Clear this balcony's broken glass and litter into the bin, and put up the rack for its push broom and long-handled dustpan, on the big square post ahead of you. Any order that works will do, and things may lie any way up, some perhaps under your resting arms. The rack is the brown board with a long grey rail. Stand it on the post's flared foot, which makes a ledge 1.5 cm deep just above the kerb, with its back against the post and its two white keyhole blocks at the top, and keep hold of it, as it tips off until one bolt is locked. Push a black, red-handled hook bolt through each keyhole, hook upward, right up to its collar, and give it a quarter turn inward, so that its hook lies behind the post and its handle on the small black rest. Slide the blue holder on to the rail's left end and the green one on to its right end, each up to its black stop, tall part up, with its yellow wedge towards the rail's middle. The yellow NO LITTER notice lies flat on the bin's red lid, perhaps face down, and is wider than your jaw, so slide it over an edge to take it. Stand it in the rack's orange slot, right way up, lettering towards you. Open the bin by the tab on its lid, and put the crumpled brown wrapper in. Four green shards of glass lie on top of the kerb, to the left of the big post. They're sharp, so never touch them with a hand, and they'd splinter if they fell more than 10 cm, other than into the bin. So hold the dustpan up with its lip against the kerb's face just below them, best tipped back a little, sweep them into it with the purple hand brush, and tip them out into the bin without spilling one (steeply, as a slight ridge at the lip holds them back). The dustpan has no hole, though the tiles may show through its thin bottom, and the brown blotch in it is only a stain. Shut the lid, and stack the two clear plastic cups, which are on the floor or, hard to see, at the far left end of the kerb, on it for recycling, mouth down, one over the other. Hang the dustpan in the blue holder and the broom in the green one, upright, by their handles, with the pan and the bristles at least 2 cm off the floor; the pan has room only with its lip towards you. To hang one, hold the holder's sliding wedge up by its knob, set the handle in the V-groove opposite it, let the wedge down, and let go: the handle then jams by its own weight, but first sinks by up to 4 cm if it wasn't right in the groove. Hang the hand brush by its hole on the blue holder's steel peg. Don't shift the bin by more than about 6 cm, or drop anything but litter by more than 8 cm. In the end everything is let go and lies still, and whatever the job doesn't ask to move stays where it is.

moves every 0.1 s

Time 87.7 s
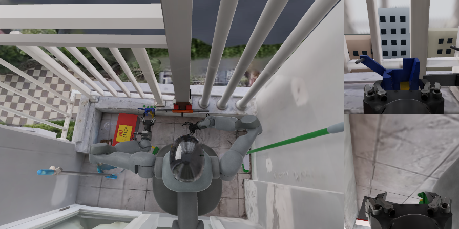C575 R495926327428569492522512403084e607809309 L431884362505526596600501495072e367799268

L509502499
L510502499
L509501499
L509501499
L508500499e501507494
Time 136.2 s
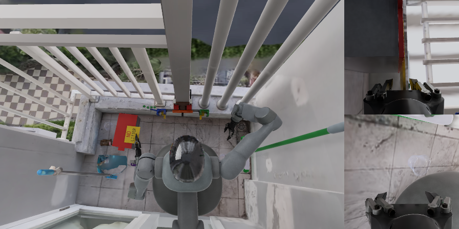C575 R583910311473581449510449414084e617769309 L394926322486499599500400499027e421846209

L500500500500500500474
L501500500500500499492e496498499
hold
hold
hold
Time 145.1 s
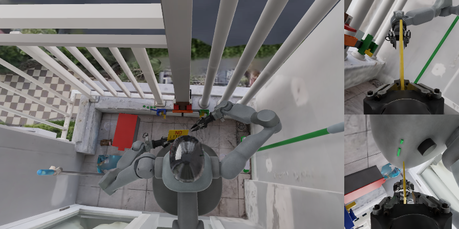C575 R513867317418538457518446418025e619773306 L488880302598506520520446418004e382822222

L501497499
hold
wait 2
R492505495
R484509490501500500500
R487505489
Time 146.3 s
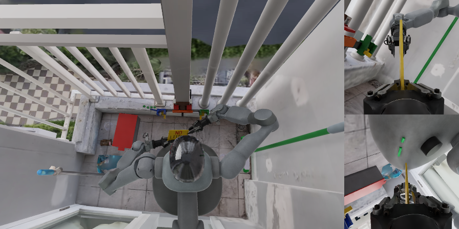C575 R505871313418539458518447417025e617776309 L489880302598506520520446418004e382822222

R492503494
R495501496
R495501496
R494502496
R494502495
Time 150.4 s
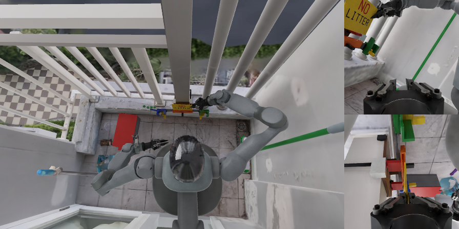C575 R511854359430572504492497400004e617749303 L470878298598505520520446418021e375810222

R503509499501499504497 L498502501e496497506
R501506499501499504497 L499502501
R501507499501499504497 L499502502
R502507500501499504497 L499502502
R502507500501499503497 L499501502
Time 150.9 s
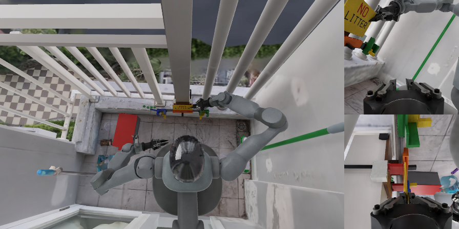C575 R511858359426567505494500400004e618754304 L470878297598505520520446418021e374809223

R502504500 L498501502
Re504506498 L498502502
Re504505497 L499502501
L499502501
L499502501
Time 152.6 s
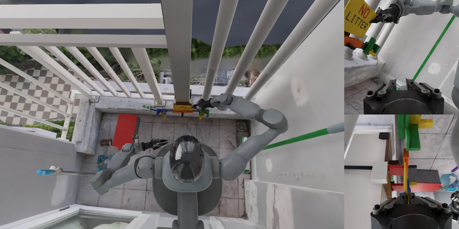C575 R512859359423564505494501400004e620757303 L469878298598506520520447418021e374809223

R503506497500500503497
R503507498
R502507499
R501507498
R500507498
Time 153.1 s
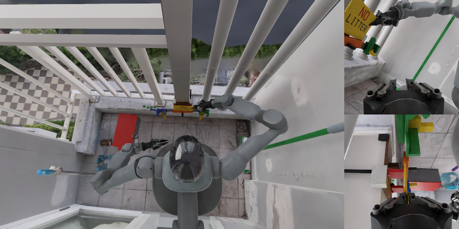C575 R513861359422562505494501400004e621759302 L469878298598506520520447418021e374809223

R499508498
R500508499
R503506499
R505504500
R503504500500500497497
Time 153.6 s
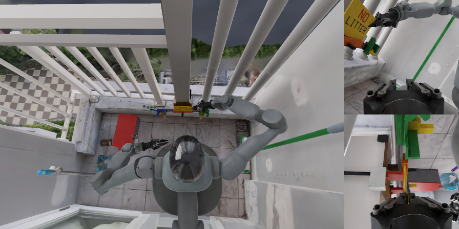C575 R513863358422562505494501400004e620760303 L469878298598506520520447418021e374809223

R501505500500500494497
R499505500500500493497
R498505500500500493497
R500504500500500495497
R501503500
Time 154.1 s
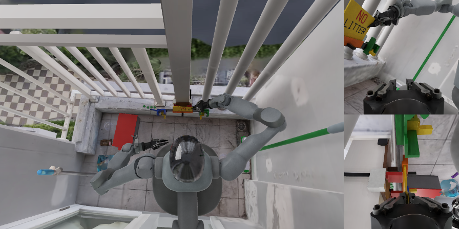C575 R512864358427568505495501400004e618757305 L469878298598506520520447418021e374809223

R502502500
R502502500
R502502500
R502502500
R502502500
R502502500
R502502500
R502502500
R502502500
R501502500
R501502500
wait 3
R501503500
R500505500500500499497
R500506500500500498497
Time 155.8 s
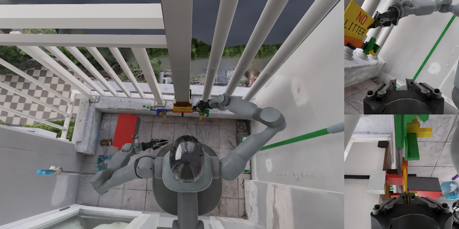C575 R512865358428569505495501400004e618757305 L469878298598506520520447418021e374809223

R500506501
R500506501499500498497
R500507500
R500504500
hold
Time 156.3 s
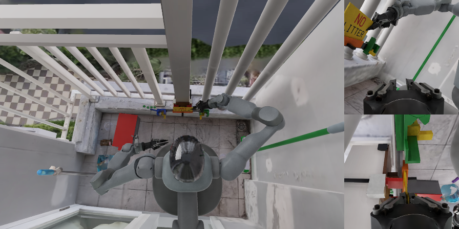C575 R512867358430571504495501400004e617757307 L469878298598506520520447418021e374809224

hold
hold
R500501500500500499514 L497500498500508500540
R500501500500500499514 L495499495501516500540
R506490499500500501512 L491499498502519502531
R512478498 L490500495501519504512
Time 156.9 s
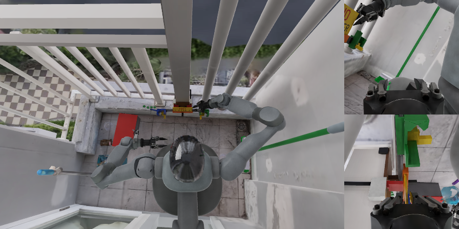C575 R515867359431572505494501400017e617756305 L467878295600507498502448415060e372811233

R518474498 L487500495502517507500e488490534
R518474498 L486500494503517508500e487483533
R508483498 L483500490504516510500
R499492498 L482499490504514512500
R495497496 L481498487504512514500
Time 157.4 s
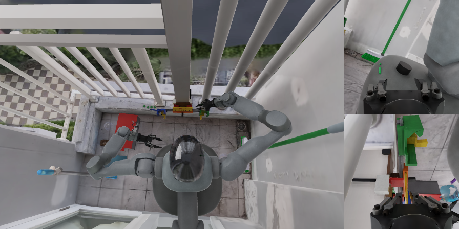C575 R522860359431572505493501400017e622753299 L457879291592527472488452413061e367800247

R496496497 L481496488504510516500e485446522
R496496498 L479497485503508517500e486428529
R496496498 L478497482503506517500
R495496498 L478498478501504518500
R495496498 L477497477500503519500
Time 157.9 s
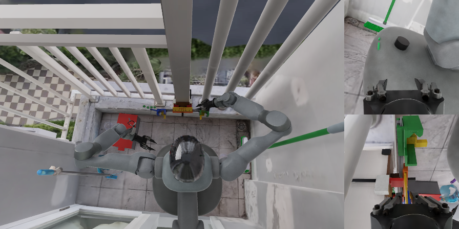C575 R522860358431572505493501400017e622753299 L444879286575558467495455411061e364763263

R495496498 L476496475499502519500e525421541
R495496498 L474496475499501518500e527434529
R495496498 L473496473498501517500
R496496498 L473495474498500517500
R497498498 L483496482499499511500
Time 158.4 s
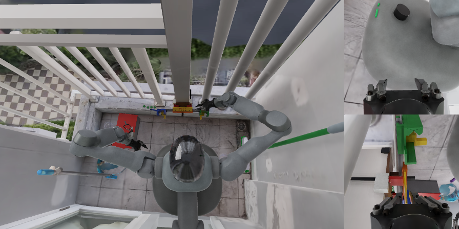C575 R521859358430572505494501400017e622753299 L429878276552578467509456411061e377732276

R499499499 L483496482498499510500
L475497479497498514500
L479496482498499512500
L480494481498499511500
L475493480498499513500
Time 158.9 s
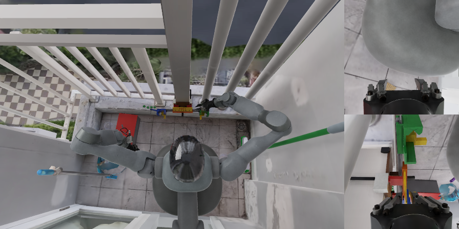C575 R521859358430571505494501400017e622753299 L416876268534588466521458412061e385721277

L476493481498499512500
L477492482498499511500
L473490481498499513500
L474490482498499513500
L475489482499499512500
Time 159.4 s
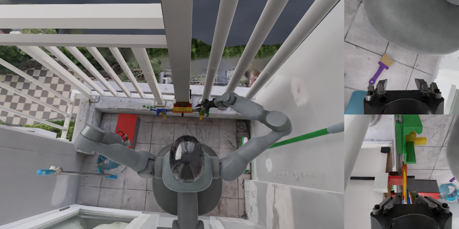C575 R521859358430571505494501400017e622753299 L401872260514593465532462413061e395712278

L473488482499499512500
L472487481498499512500
L472487482498500512500
L472486483499500513500
L472486483499499513500
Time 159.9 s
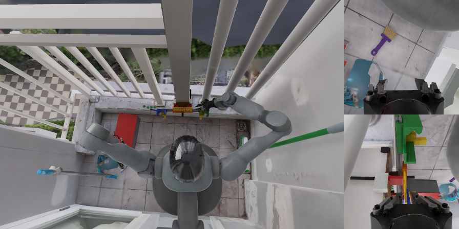C575 R521859358430571505494501400017e622753299 L385865253492593464540470414061e404705278

L485491488499499507500
L484491490499500507500
L475487489499501511500
L471484486499501513500
L485490489499500507500
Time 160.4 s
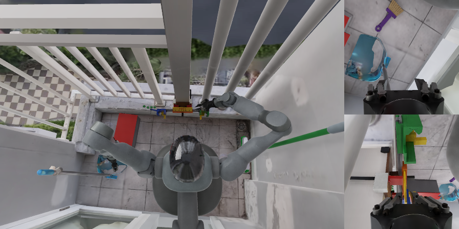C575 R521859358430571505494501400017e622753299 L373859248475590463544477413061e409702279

L485490490499500507500
L476486489499501511500
L472483487499501512500
L473482488499502512500
L472481490499502513500
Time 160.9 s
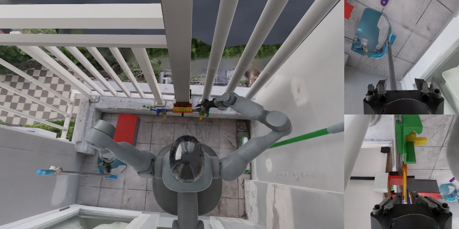C575 R521859358430571505494501400017e622753299 L358851245456583465545486412061e413700280

L477484490499502511500
L487490493500501507500
L490492494500501505500
L488491495499501506500
L488491495499501506500e504504514
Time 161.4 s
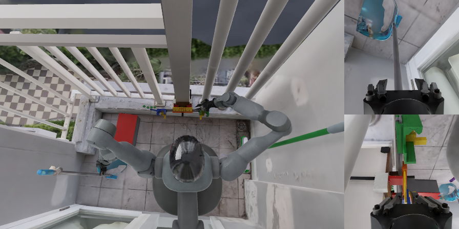C575 R521859358430571505494501400017e622753299 L350846243444576466544492410061e414700281

L492494496500501504500e505505517
L494494495499500503500
L496496495499500503500
L495496497
L497497496500500502500e504505515
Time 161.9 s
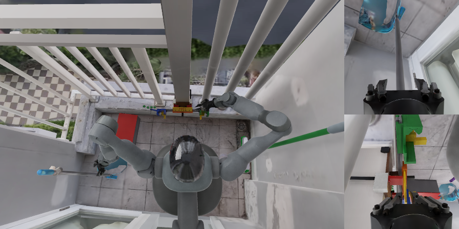C575 R521859358430571505494501400017e622753299 L346843242439573467543495410061e415702285

L496496496e505507519
L496496495499500502500
L498498497
L500500497
L501501498
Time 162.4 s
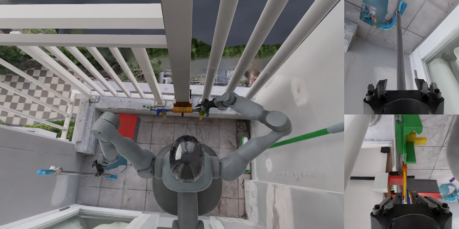C575 R521859358430571505494501400017e622753299 L344842242438571468542496410061e415704290

L501501498
L501501498
L501501498
L501501498
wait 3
L493508495
L485517490
L482519489
L483515492e479523514
L487510495e488520518
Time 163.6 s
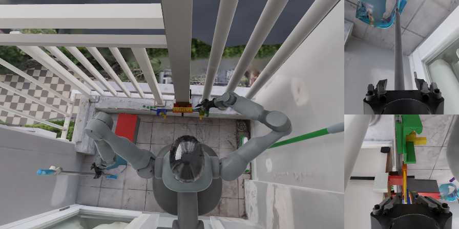C575 R521859358430571505494501400017e622753299 L338849237438571467543496410061e405711292

L490508496
L492509497
L493508497
L494504499e497511511
L495503499e499511514
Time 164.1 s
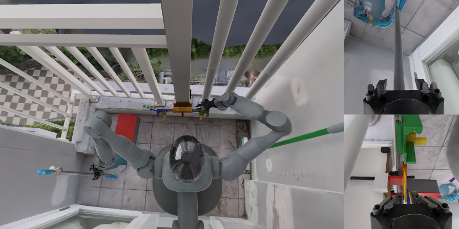C575 R521859358430571505494501400017e622753299 L335853236438571467543496410061e401717295

L494503499
L495505499
L495506498
L496504499e497509508
L497501500500501501460e500507509
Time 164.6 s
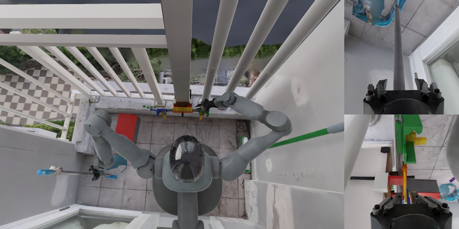C575 R521859358430571505494501400017e622753299 L333855235438571467543496410056e399721298

L499500501500501500460
L500500501500500500460
L500499500500500500468
L500499500500500500478
L500499500500500500478
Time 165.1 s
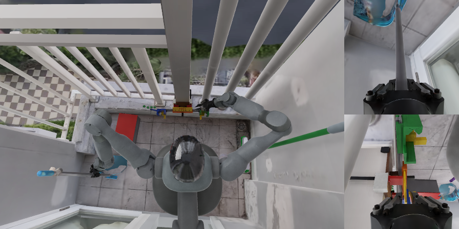C575 R521859358430571505494501400017e622753299 L333855235437571467542496410023e399721299

L500499500500500500478
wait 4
R485495498501497500540 L500490499
R471490496502495500540 L500481500
R463488494502494500535 L498476500
R478493496501496500516 L498486500
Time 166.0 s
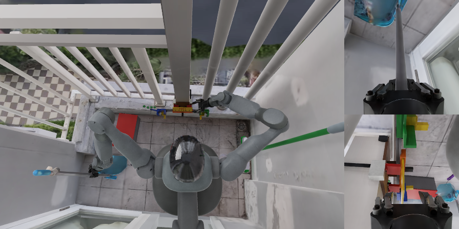C575 R511856357430571502500503400058e618751303 L333849235438571467542495410023e405717300

R478493496501496500506 L498486499
R471491495501496500500 L499481501
R463488494502495501500 L497476501
R477493495501496500500e492503509 L498486500
R478494494500497500500e493504508 L499486499
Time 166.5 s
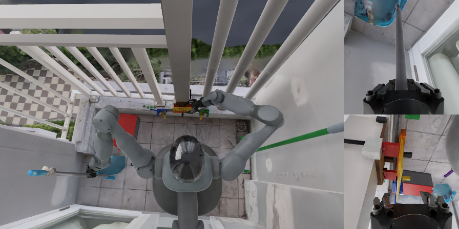C575 R499851355429571499506504400061e613750308 L333842235438571467542495410023e413713301

R471491494501497502500 L499481500
R464489493502496502500 L497475501
R477495493500497501500 L497485501
R478493493500498502500 L498486500
R472490493501498503500 L499481500
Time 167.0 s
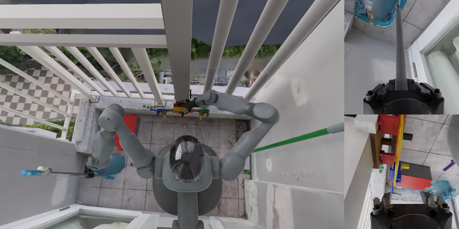C575 R486847352427568497509506401061e608750312 L333833235438572467542495410023e421709302

R465487490501498503500 L497475501
R478493492 L497485501
R480491492500499504500e498507504 L498485501
R474486492500501506500e499510504 L498481501
R469482490500501507500 L496475501
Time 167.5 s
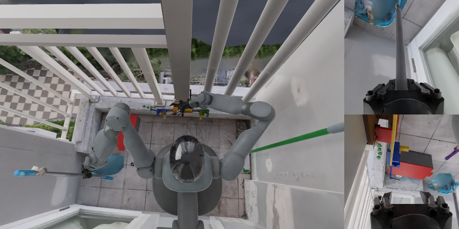C575 R473840349422562498509507401062e605752315 L334824235438572467543495410023e430706301

R481489493501500504500 L496484501
R475484491500501507500 L494477503500500501490
R462474489499503512500 L494467504501499499490
R461472485498502512500 L494467517502497499490
R468476486498502511500 L498477528502496499490
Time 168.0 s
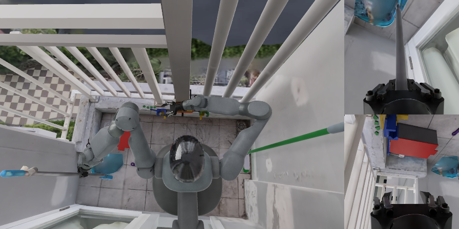C575 R458829345412548501503508400062e602756318 L334813238443574465547495412023e441703301

R471477489499502510500e497517506 L501484535501498497490
R483488491499501506500e498513504 L498490521
R483486492499501507500 L501497522501500501490
R477481491498502509500 L510504528501499500490
R472479486497502510500 L514508535501500499490
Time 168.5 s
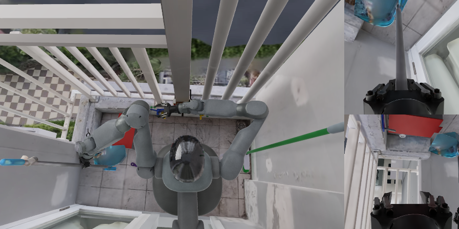C575 R447819342406534504498505400062e600762320 L339812251446577465550495413023e451703302

R482487490498501506500 L508505521
R481490491498501507500 L509503521e503475462
R473486493498503510500 L515503526e497459433
R468486488497502511500e483528512 L518506539503502499490
R479490490498500507500e489520507 L511504526502502499490
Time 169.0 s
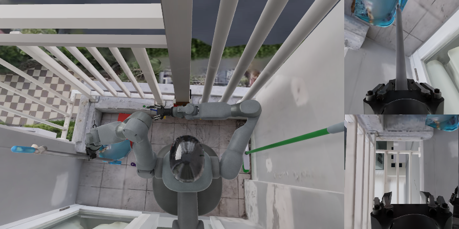C575 R435812338402519506494501400062e594770324 L346815263447577465550494414023e453694285

R478493495498501507500 L511500523501502500490e495487467
R471492499498504510500 L516498526500502501490e494485458
R465495493496503511500 L521501535502504501490
R477497494498501507500 L514501523501503501490
R490500497e493513502 L513498521500504501490e495494478
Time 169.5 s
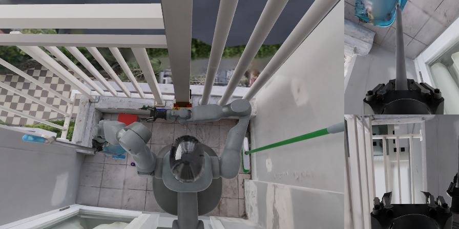C575 R424809336401506510490497401062e586780328 L354814273445576466547495412023e452690273

R498500501e500508499 L518496525500504501490e493494473
L522498534501506501490
L513499522501504501490
L513496520500505501490e490497482
L518495525500506502490e486496478
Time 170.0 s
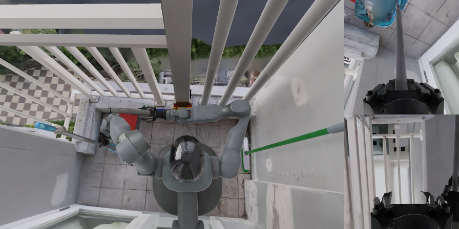C575 R423809336401505510490497401062e586782328 L363813284441575470541495409023e450688265

L523497534501507501490
L514498522501505501490
L512495522500505501490e485499488
L517494527500507501490e479499485
Re502507499 L523496535502509500490
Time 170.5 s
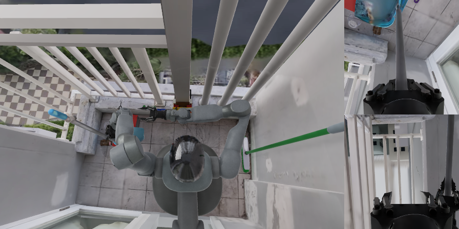C575 R423809336401505510490497401062e586782328 L372812294439575474533495406023e445688260

Re502507499 L513495524502505501490
L512494522501505501490e482501494
L517493527500507502490e477501495
L523494535502509500490
L514494525502506500490
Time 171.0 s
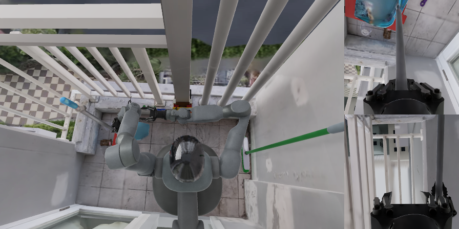C575 R423809336401505510490497401062e586783328 L382809307435574483521496402023e440688259

L513494523501506501490
L518494528500508501490e489502504
L522492534501509500490e485502505
L515496524502506499490
L514495523502506500490
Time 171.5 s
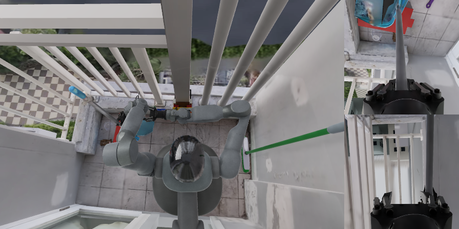C575 R423809336401505510490497401062e586783328 L390807317434574489511496401023e438688260

Re502506499 L518494528501508500490
Re502507499 L521492532501509501490e494502510
L514494523501506501490e489503507
L513497520501505499490
L512496519501504499490
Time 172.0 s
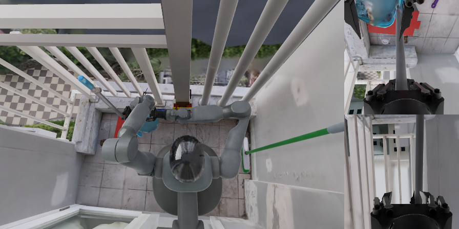C575 R423809336401505510490497401062e587785328 L398805328433574497500495400023e436689264

L511496519502505500490
L509496515502504500490
L508496513501503500490e495501504
L506496512501503500490e494502505
L505498511
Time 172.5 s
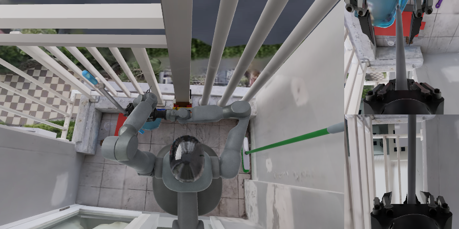C575 R423809336401505510490497401062e587785328 L402805333433574500495496400023e436689266

L505498510501502500490
L505497510
L505496510501502500490
Re501506499 L504497509
Re501506499 L503498506
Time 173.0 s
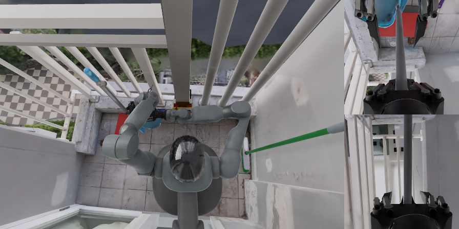C575 R423810336401506510490497401062e587786327 L404804335433574502493496400023e436690268

L501498504
L501498504
L501498504
L501498504
L501497504
L501497504
L500498503
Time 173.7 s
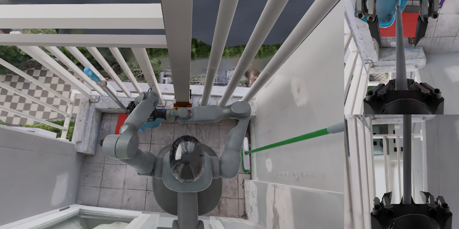C575 R423809336401505510490497401062e587787327 L404804336433574502493496400023e436690268

L500498502
L500498502
L500498502
L500498502
L500498502
L500499502
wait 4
R489501500
R479502500
R472502498
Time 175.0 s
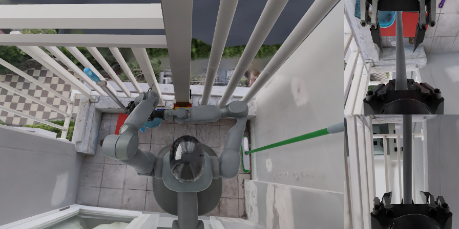C575 R419810337401505510489497401062e583788329 L404804336433574503492497400023e436690268

R473502499499499500500
R483501499e485512502
R485501499e488513501
R484500499
R486499498
